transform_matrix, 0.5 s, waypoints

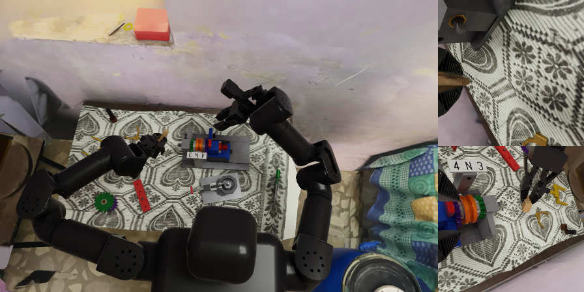R 495 34 248, -9 64 -76, 95 -17 -26, 35. L 456 273 132, 58 -9 -81, 47 85 24, 12. Camera 68 15 1243, 32 1 -95, 6 -100 1
right matrix: 0.295 0.951 -0.089 0.495 0.748 -0.171 0.641 0.034 0.594 -0.256 -0.763 0.248; gripper: 0.035
left matrix: -0.666 0.466 0.583 0.456 0.515 0.852 -0.094 0.273 -0.540 0.237 -0.807 0.132; gripper: 0.012

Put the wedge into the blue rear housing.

right matrix: 0.501 0.857 -0.125 0.522 0.410 -0.107 0.906 0.084 0.763 -0.505 -0.404 0.237; gripper: 0.046
left matrix: -0.414 0.441 0.796 0.488 0.587 0.798 -0.136 0.179 -0.695 0.411 -0.590 0.184; gripper: 0.000
